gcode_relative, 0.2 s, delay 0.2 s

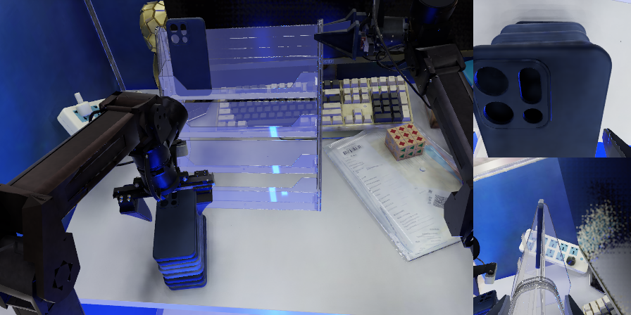R 577 -31 301, 6 100 4, 95 -4 -30, 41. L 317 236 117, -2 0 -100, 15 -99 0, 87. Camera -121 2 766, 65 15 -74, 9 -99 -12

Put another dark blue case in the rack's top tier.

T1 G91 G1 X0.0 Y0.0 Z0.0 A0.0 B0.0 C0.0 S25.6
T2 G91 G1 X0.0 Y-0.8 Z-0.3 A0.0 B0.0 C-0.1 S58.4
